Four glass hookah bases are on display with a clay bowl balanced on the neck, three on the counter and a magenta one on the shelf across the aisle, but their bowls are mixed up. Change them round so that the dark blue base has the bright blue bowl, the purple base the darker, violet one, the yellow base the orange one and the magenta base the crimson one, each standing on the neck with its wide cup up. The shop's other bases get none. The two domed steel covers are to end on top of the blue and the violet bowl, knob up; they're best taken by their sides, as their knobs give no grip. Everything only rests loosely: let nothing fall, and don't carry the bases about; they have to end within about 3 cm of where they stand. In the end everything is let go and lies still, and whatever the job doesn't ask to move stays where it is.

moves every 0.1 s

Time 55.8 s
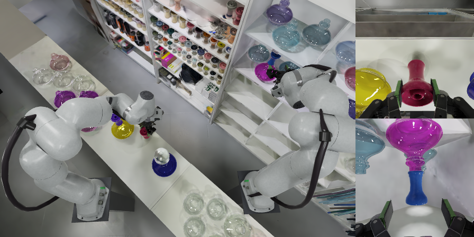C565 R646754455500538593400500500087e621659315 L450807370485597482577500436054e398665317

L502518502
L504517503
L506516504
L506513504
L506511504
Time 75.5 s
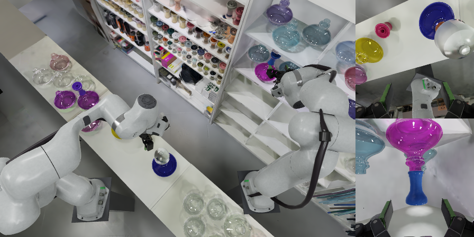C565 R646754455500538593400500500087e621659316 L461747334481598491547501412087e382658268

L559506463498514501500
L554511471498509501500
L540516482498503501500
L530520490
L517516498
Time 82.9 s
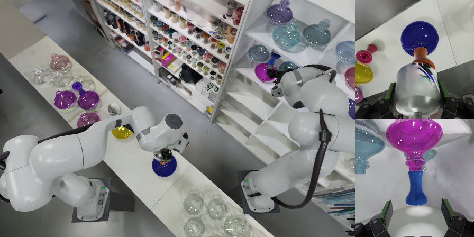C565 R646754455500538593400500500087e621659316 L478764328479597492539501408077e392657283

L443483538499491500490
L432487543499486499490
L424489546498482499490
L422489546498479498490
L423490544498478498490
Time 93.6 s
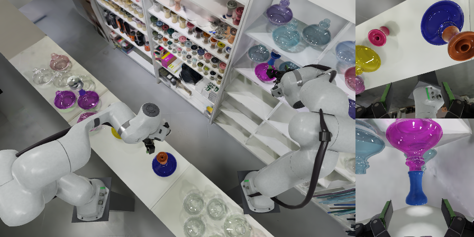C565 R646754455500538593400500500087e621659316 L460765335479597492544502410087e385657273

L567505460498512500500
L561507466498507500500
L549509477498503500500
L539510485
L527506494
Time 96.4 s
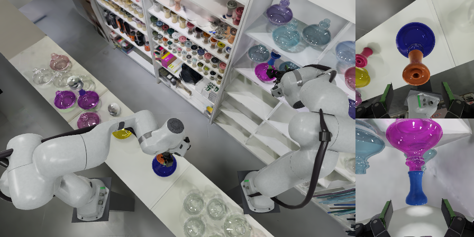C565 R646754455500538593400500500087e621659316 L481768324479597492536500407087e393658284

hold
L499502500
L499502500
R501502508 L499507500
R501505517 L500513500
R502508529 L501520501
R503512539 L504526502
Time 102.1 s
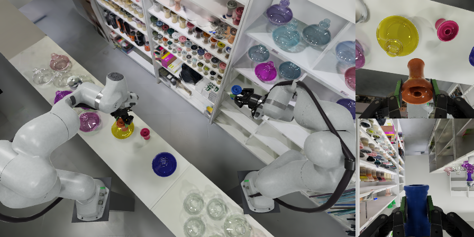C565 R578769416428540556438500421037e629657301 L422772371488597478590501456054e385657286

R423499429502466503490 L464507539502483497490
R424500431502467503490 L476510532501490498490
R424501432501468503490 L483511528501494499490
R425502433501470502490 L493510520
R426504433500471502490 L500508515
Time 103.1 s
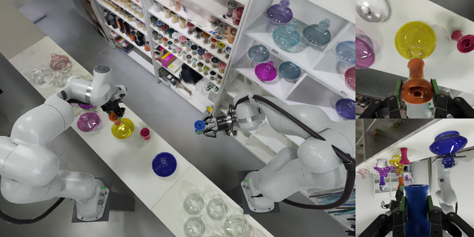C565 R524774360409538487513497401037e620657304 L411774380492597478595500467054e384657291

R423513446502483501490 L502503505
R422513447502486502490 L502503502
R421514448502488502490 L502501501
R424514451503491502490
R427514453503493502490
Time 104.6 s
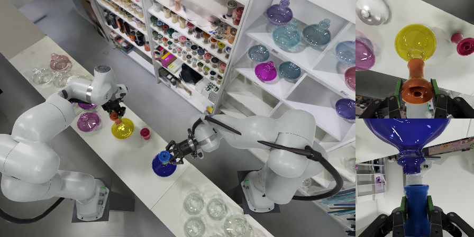C565 R481781322414538465537498407037e593660308 L412775381493597478595500467054e384657293

R494502504502502501490
R495503502
R497502501
R498502501
hold
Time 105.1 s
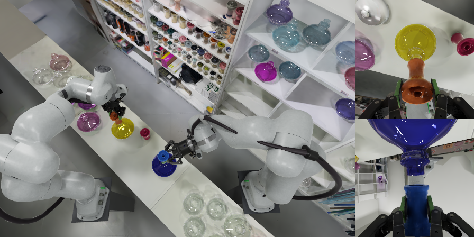C565 R479782323414538466536499407037e592661308 L412775381493597478595500467054e384657293

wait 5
L499500498
L499500498
L499501498
L499501498
hold
hold
R498499498 L500506499
R494499496 L500510499
R494504497 L500512500
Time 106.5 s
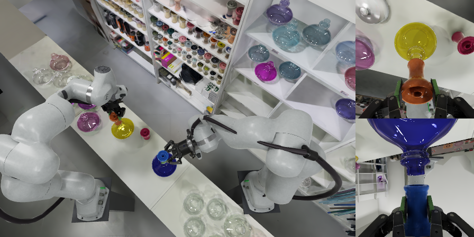C565 R479782322414537466536499407037e591661308 L412776380492597478595500467054e384657293

R495510497 L501513501
R496513499 L502512504
R496516499 L503510506
R495513499 L503508506
R495510499 L504507507
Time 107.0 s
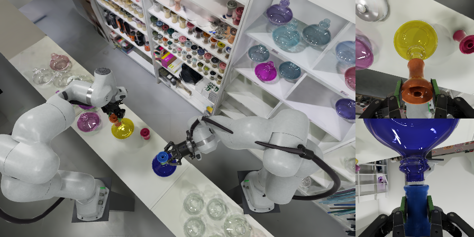C565 R478785322414538467536499407037e589662309 L411777379492597477595500467054e384657293

R495506499 L504507507
R496503499 L504507507
R496502499 L503508506
R496501499 L503508504
R497503499 L502508503
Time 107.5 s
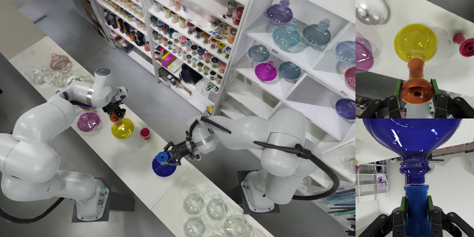C565 R478785322414538467536499407037e588662309 L411779380493597479595500467054e384657294

R498504499 L502507502
R499505500 L502505501
R499505500 L502503501
R500503500 L502503501500500500527
R500502501 L502502501500500500527
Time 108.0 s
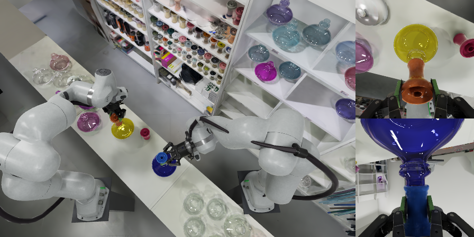C565 R477787322414537466536499407037e587663309 L411779381493597479594500467056e384657294

R501502501500500500540 L502501501500500500527
R501501501500500500540 L502500501500500500522
R501500501500500500540 L502491501500500500510
R501499501500501500536 L501482501
R509496503500501500523 L502476504500500500507
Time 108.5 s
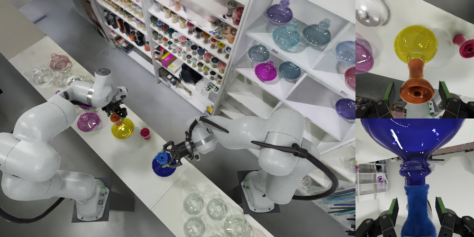C565 R477786322413537467536500407075e587663309 L412778381493598479594500467081e384657294

R517493506500500500511 L503471506499500500507
R531487510500500500507 L503484514499498500507
R545481514500500500507 L503499522498497500500
R548482519500499500507 L499521534498494500500
R545483522 L496540546497492500500
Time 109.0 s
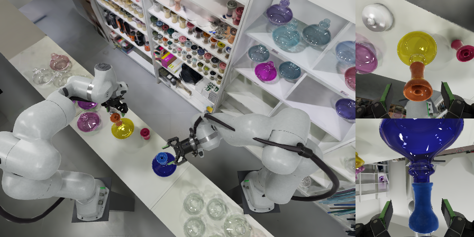C565 R483785328413538468535501406087e590662310 L412776387493598481595501470088e384658298

R531494530 L486554559497489500500
R518506536498500500500 L477562566496488499500
R503522548 L467560565496488499500
R491537559498500498500 L461555561497488499500
R479550568498500497500 L462544551498490500500
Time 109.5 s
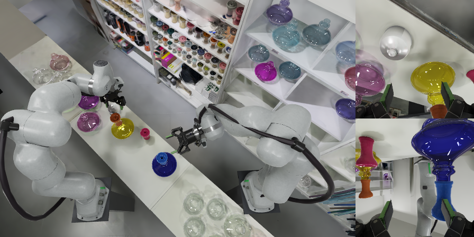C565 R485787344411535471531502405087e587664316 L401797407496598479599500484087e383666322

R472559573498500497500 L466534542498491500500
R470559570498499497500 L475525531499494500500
R470555566498498497500 L482519524499497500500
R473545556498498497500 L490511516
R475535548497498497500 L495506510
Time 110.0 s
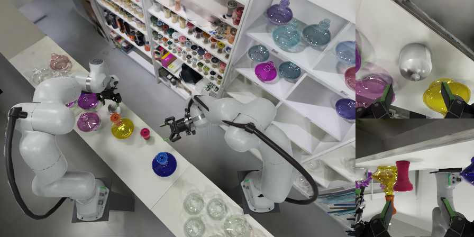C565 R473805369410536474529503404087e569681332 L392805415497597477599500490087e381672333

R480524535497498498500 L497502507
R483517525497498498500 L498501506
R491510514497497498500 L498501505
R498505506497497497500 L497501504
R503501502497497497500 L497501503
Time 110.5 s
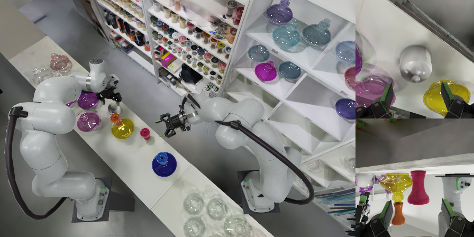C565 R466811376410536474529503404087e563690336 L392805416497597478599500490087e381673334

R505499501497498497500 L498502502
R506499500497498498500 L498501501
R506499500497498498500
R505499501497499498500
R503498500 L500498498
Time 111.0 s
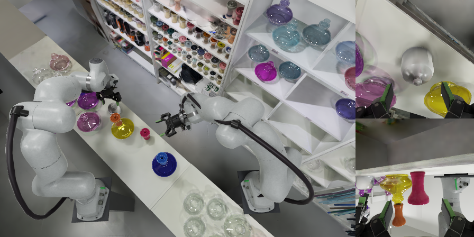C565 R467812377412537472530500405087e563690337 L391806417497597477600500490087e381674335

R501497499 L501498498
R500498498 L501499498
R500498498
R500498499
R501498499
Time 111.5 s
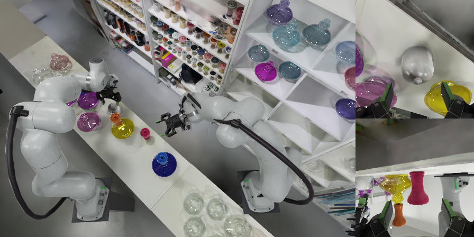C565 R467811376412537471530499405087e564690338 L392806417497597477599500490087e381674335

R501498500
R501498500
R501498500
R501498500
R501498500
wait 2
R502500499
R502501499
R502501499
R502501499
R502501499
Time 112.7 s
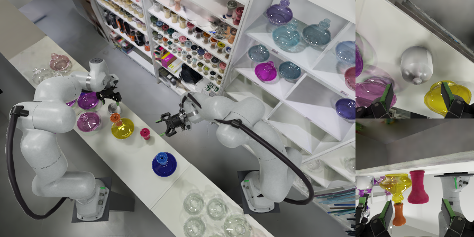C565 R467811376412537472530499405087e564690337 L392806417497597477599500489087e381674335

hold
hold
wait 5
R491503497 L500507499
R483505494 L500515499
R471509490 L501523500
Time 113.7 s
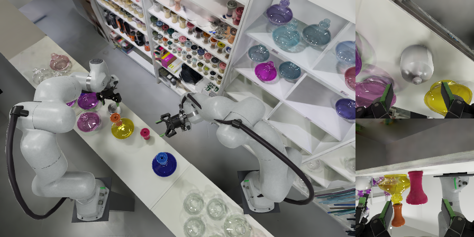C565 R467811375412538471531499405087e564690337 L392807416497597476599500489087e381674335

R461513489 L501529503
R455517491 L501530506
R451523494 L501530507
R455526497 L501526508
R459527499 L500523509
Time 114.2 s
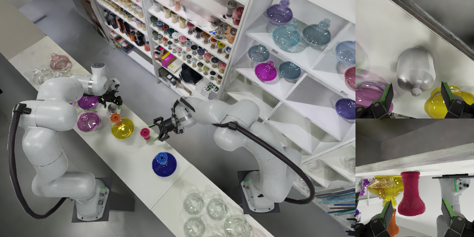C565 R455813369413538470532500405087e560692336 L392814414498597475599499489087e381676337

R466524502499502501474 L500520509
R472521503499502501474 L500519510
R478517505499503501474 L499519510
R482514506499503501490 L499520510
R485513505499503501500 L499520510
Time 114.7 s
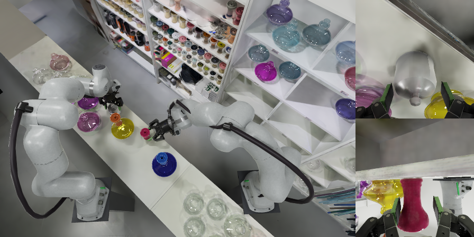C565 R451816368413538469533500406061e557697336 L392818414498597475599499489087e380677339

R486512505499503501500 L499520510
R487512504 L498518510
R487512504 L498517510
R489512503 L498514510
R492509502 L498512511
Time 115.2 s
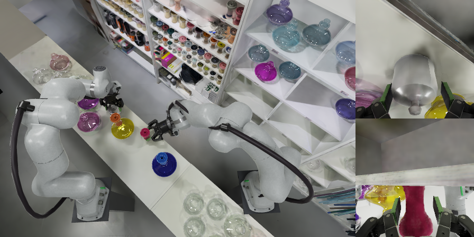C565 R448818369412537471531499405061e556699336 L393820414499597475599499490087e380679341

R496505502 L498511511
R499501502 L498510511
R501497502 L498510511
R502496501 L498510511
R503497500 L497509510
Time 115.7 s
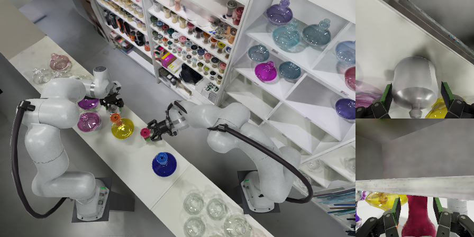C565 R447820369412537472530499405061e555701337 L392822415499597476599499489087e380679341

R502497499 L498507508
R502497498 L499504506
R502497498 L501501503
R502497498 L502499501
R502497498 L501498499
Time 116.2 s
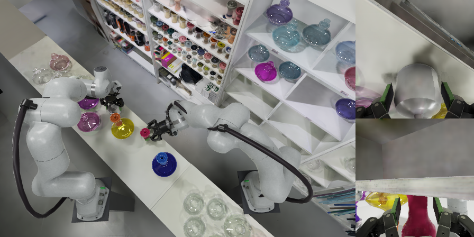C565 R447820369412537472530499405061e555701336 L392823417498597477599500490087e380681343

R502497498 L501498498
R502497498 L500498498
R502497498 L499498498
R503498498 L499498498
R503499498 L499498498
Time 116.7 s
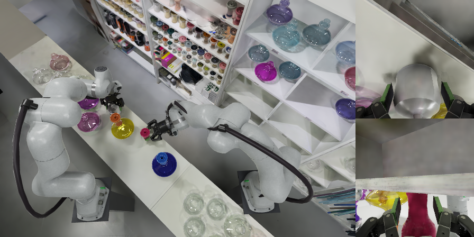C565 R447819369412537472530499405061e555701336 L392823417498597477599500490087e381681343

R502499499 L500498498
L500498498
L500498498
L500498498
L500498498
L500498498
L500498498
L500498498
L500499497
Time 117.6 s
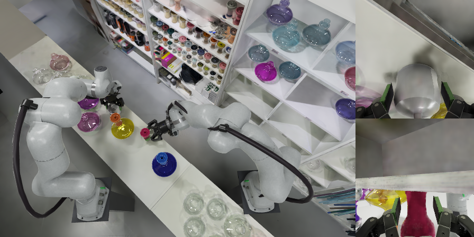C565 R447819369412537472530499405061e555700336 L392823417498597477599500490087e381681343

L500499497
L500500497
L500500497
R500500500501500500460 L500499498500500500460
R500500500501500500460 L500499498500500500460
R500500500501500500460 L500498499500500500460
R500500500501500500460 L500497499500500500460
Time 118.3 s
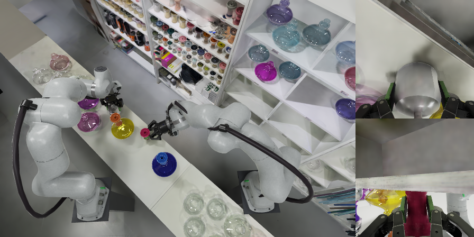C565 R447819369412537472530499405038e555700336 L392823416497597477599500490078e381680342

R500498500501500500462 L500497500500500500460
R500497500501500500462 L500495501501500500460
R500488500501500500462 L500494502
R500478500 L500493501
R509473505 L501485501
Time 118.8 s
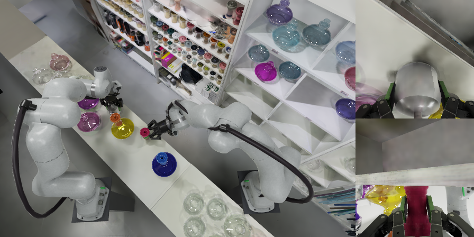C565 R447816369411537472530500405038e556698336 L392822416497597477599500490078e381679341

R519471509 L501478501
R536471517500504499490 L508467499
R550470523499507499490 L515460498500501499490
R565466531498516499490 L531453493500504499490
R575461536499523500490 L545449488500507499490
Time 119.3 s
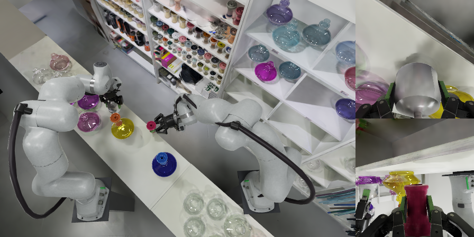C565 R460808379410538481520500402038e564688335 L396810416496597477599501486078e382675336

R582458539499530501490 L559446481500512498490
R585456538501533501490 L567444476500516498490
R586456537501533501490 L569446470500519498490
R586456537501531500490 L568447467501521498490
R585457538501528501490 L565451461501522498490
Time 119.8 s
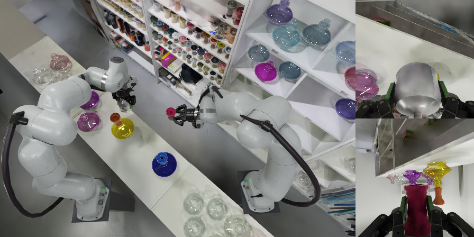C565 R491796397410539519478499402038e581672330 L422790406491597478594501466078e388667323

R584457541501526501490 L562454458500523498490
R584458542502522501490 L558458452500523498490
R583458543502519501490 L556460448500524498490
R582458544502516501490 L554463443500524498490
R582459544502513501490 L552465438499524497490
